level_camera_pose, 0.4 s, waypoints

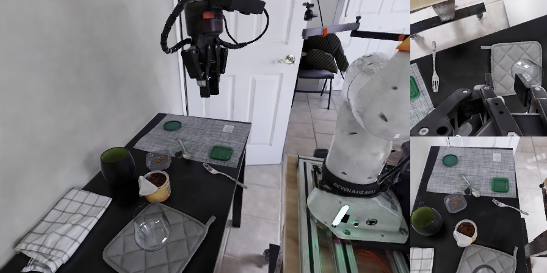R 3 191 486, 5 97 -23, -58 -16 -80, 29. Camera 559, -2 54 84, 100 4 0
R501548371505597477442484420029

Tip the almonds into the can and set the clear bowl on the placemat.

R484581394489599495416488447030
